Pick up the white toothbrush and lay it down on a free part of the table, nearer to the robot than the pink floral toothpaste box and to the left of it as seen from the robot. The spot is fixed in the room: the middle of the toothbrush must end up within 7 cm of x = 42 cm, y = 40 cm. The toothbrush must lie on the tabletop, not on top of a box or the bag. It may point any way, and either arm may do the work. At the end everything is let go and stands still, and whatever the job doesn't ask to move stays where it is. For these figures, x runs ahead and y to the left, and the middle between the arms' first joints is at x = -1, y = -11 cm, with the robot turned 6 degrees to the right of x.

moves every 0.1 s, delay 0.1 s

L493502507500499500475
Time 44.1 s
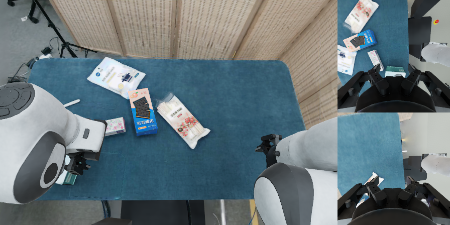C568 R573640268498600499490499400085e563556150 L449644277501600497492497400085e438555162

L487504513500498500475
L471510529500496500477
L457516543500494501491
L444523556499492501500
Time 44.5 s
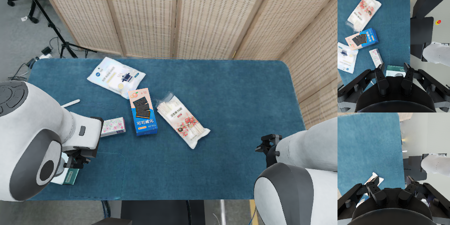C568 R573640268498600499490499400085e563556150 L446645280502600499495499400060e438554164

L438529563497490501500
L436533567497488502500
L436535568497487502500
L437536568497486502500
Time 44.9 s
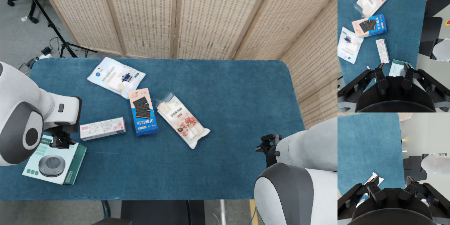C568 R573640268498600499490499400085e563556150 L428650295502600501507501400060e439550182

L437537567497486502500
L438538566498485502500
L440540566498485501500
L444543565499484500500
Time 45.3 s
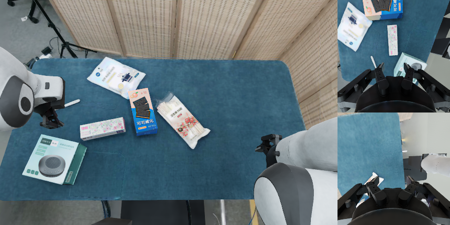C568 R573640268498600499490499400085e563556150 L407661315500600500523500403060e436550209

L445547565499484500500
L447552563499485500500
L448557561499485499500
L453564556500487499500
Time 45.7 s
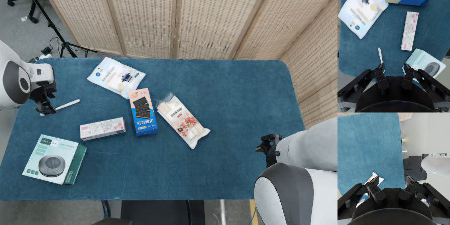C568 R573640268498600499490499400085e563556150 L390674330500600500537500407060e432558232

L457569551500489499500
L468568540500493500500
L478564531500496500500
L489550522
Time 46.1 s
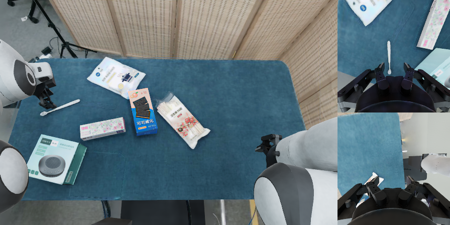C568 R573640268498600499490499400085e563556150 L380690340499600499545500411060e427568248

L496537515
L499520511
L500509508
L500503507
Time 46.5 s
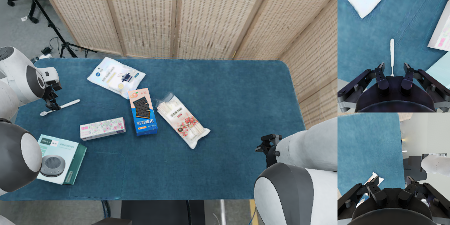C568 R573640268498600499490499400085e563556150 L378701343498600498545499411060e425576255

L500502506
L501503504
L501504503
L500504502
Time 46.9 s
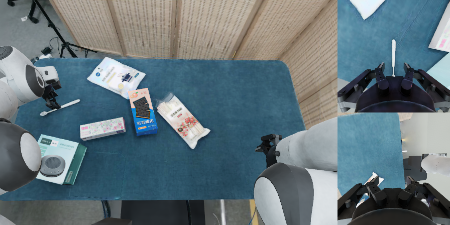C568 R573640268498600499490499400085e563556150 L378701344499600500546500411060e425576255

L500503502
L499502502
L500501501
hold
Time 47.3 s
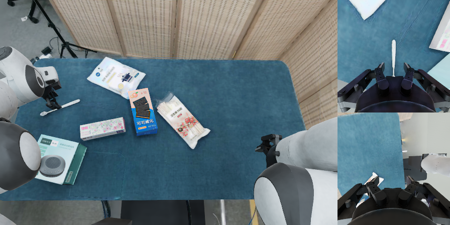C568 R573640268498600499490499400085e563556150 L378702345500600500546500411060e424577256

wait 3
L500506500
L500512500
L501521500499501500500
L501529501499502500500
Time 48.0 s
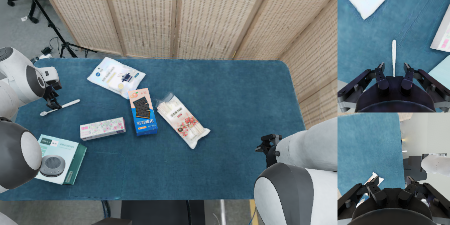C568 R573640268498600499490499400085e563556150 L378703345500600500546500411060e424578256

L500530501
L499528502
L498520502
L498513502
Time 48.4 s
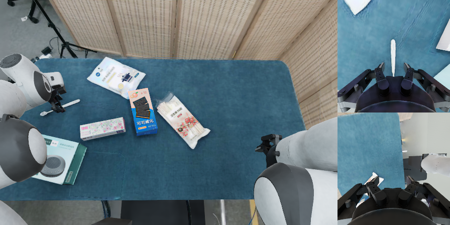C568 R573640268498600499490499400085e563556150 L378712344500600499544499410060e424581259

L499507502
L500503502
hold
hold
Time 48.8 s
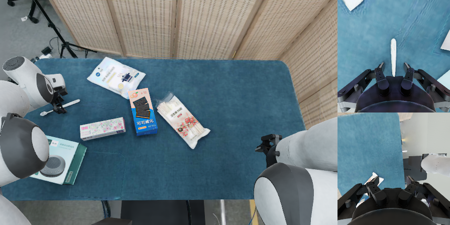C568 R573640268498600499490499400085e563556150 L378714345500600499544499410060e423583261

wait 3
L499500500500500499460
L499500500500500499460
L499500500500500500460
L500500500500500500460
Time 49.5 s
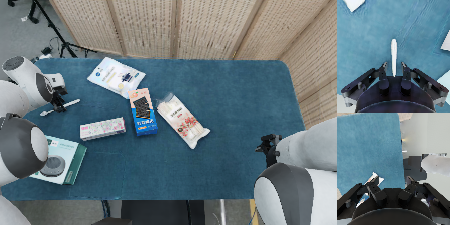C568 R573640268498600499490499400085e563556150 L378714345500600500544499410036e423583261

L501500500500500500471
L501500500500500500484
L501500500500500500487
L500500499500500500487
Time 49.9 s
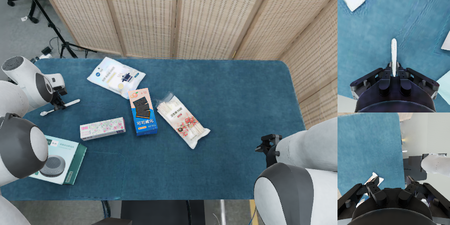C568 R573640268498600499490499400085e563556150 L378714345500600500544499410013e423583260

L500499499500500500487
hold
L500496499
L500492499
L500481499
L500470499
L501466498
L501465495
L501473493
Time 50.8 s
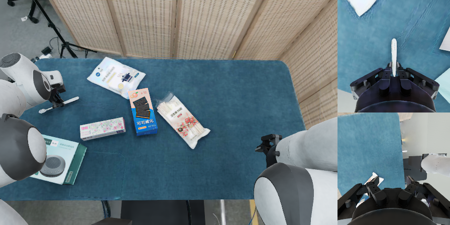C568 R573640268498600499490499400085e563556150 L378710347501600501544501410013e423582259

L500482491
L500490489
L500494489497500501490
L500495489497500501490
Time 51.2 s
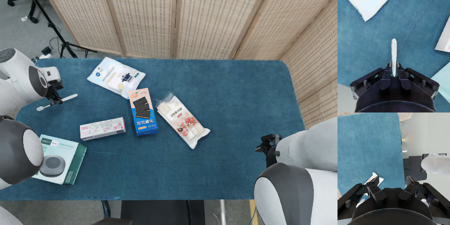C568 R573640268498600499490499400085e563556150 L378706348501600502544501410013e423580258

L499494490
L500494492
L501495494
L502497497
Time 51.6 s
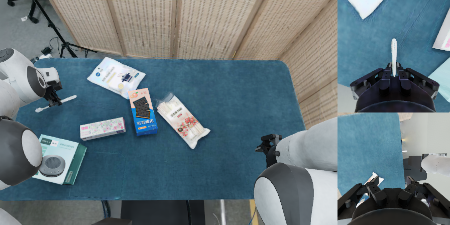C568 R573640268498600499490499400085e563556150 L377705346501600500544499410013e423579257

L502499499
hold
hold
L499501501
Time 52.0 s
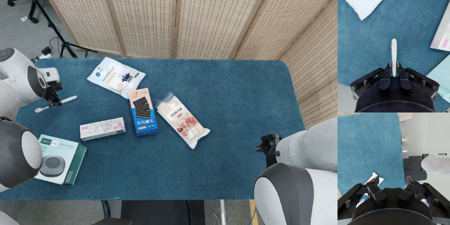C568 R573640268498600499490499400085e563556150 L378704345501600499544499410013e424578256

L498501501
L498501501
L499501501
L499501502
L500501502
L500501502
L498495499500498500490
L497488497500495500490
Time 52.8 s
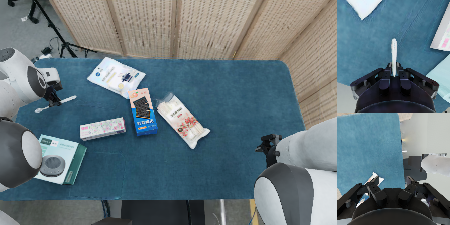C568 R573640268498600499490499400085e563556150 L378704345500600499544499410013e424577256

L488479483500486500490
L481471469500477500490
L474469453500467499490
L472471441500459499490
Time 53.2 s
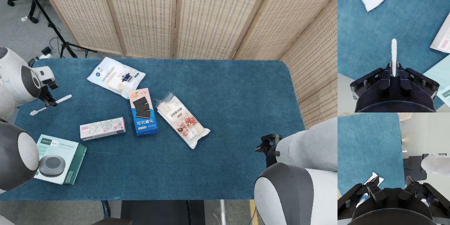C568 R573640268498600499490499400085e563556150 L373700341499600499558500418013e424575254

L474478436500455495490
L478485436500454493490
L481496437499454487490
L482505438497455483490
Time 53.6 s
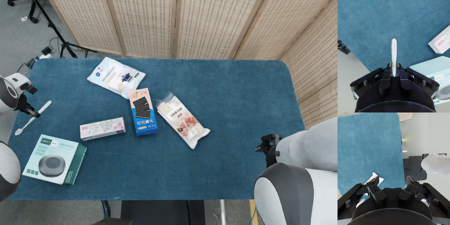C568 R573640268498600499490499400085e563556150 L362694323501600497588498452013e423568246

L488521448497464481490
L492533458497471482490
L500539476499482487490
L506542490500490491490
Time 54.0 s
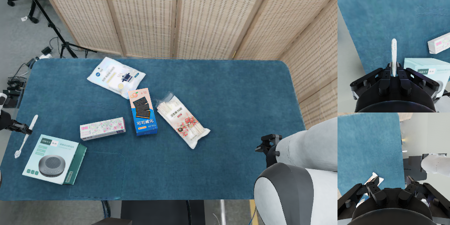C568 R573640268498600499490499400085e563556150 L357698305518598497598482488013e419567243

L511538502501496494490
L511533508502499496490
L507525511503500498490
L502518511504500499490
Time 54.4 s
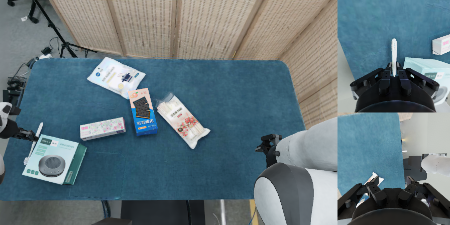C568 R573640268498600499490499400085e563556150 L360708301524597495597476494013e416571246

L499512510504500499490
L498509510505500499490
L497507509505500499490
L498507509505500499490
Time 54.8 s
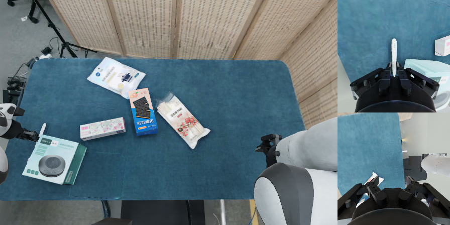C568 R573640268498600499490499400085e563556150 L361711301524597495597476495013e416572248

L498507509504501499490
L498507509504501499490
L498507508504501499490
L498507508504501499490
L498506507504500499490
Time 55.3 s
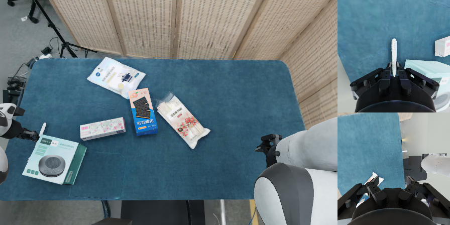C568 R573640268498600499490499400085e563556150 L361711302524597496597476494013e415572248

L498504505
L498502504
L498500503
L499498502
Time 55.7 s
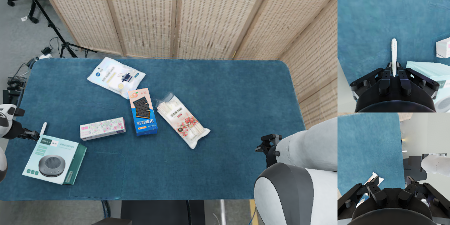C568 R573640268498600499490499400085e563556150 L361713303524597499597476493013e414573248

L500498501
hold
hold
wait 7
L502499499499500499514
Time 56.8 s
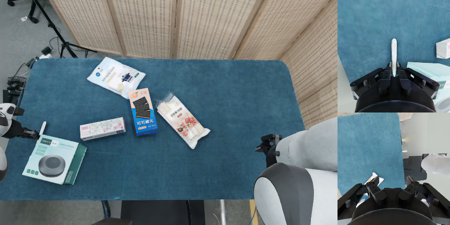C568 R573640268498600499490499400085e563556150 L360713304524597499597476493013e414573248

L502499499499500499514
L501499499499500500514
L500499500500500500506
L499494500
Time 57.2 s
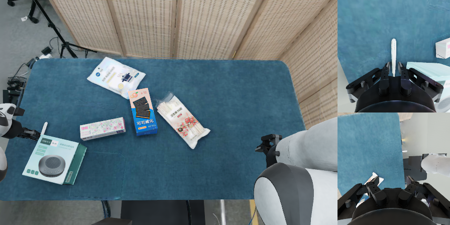C568 R573640268498600499490499400085e563556150 L360713304525597499597475493027e414573248

L499490500
L497477500
L496465500
L493447499
L491434498
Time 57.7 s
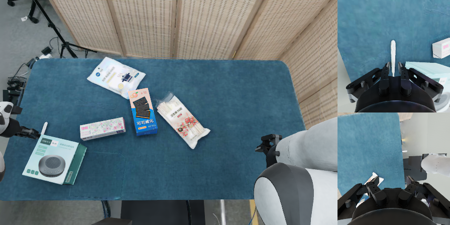C568 R573640268498600499490499400085e563556150 L360708305526597500596474493027e415571246

L492432497
L493435496
L496451496498500502500
L497466495497500502500
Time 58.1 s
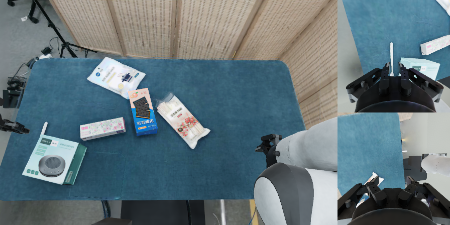C568 R573640268498600499490499400085e563556150 L357687305526596501596474492027e417564239

L499483495496500502500
L499493495496500502500
L499499495496500502500
L498499495497500503500
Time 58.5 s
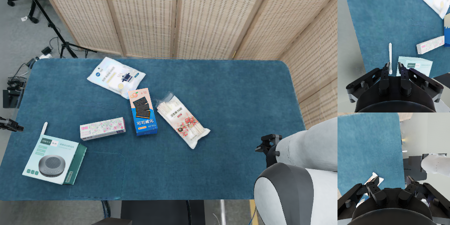C568 R573640268498600499490499400085e563556150 L357683305527596501596473493027e418562236

L497499495497500503500
L497499495497500503500
L498499497497500502500
L499499498
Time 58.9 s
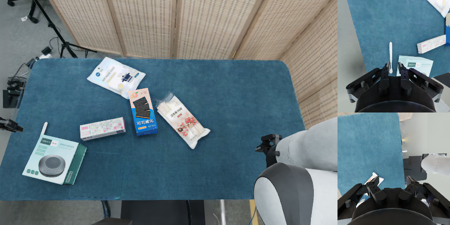C568 R573640268498600499490499400085e563556150 L357683304525597499596475493027e419562236

hold
hold
hold
hold
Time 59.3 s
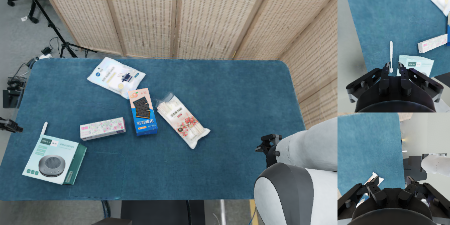C568 R573640268498600499490499400085e563556150 L357683304524597498597476493027e419562236

hold
hold
hold
hold
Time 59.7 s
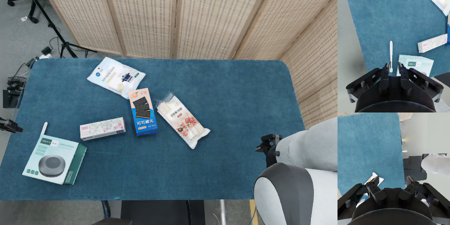C568 R573640268498600499490499400085e563556150 L357683304525597498597475493027e419562236

hold
hold
hold
hold
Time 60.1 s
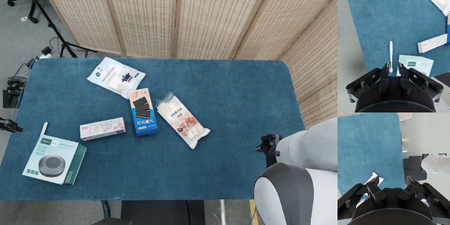C568 R573640268498600499490499400085e563556150 L357683304525597498597475493027e419562236

hold
hold
hold
hold
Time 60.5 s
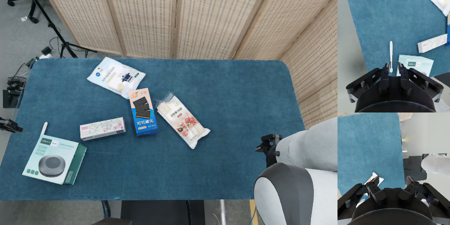C568 R573640268498600499490499400085e563556150 L357683304525597498597475493027e419562236

done
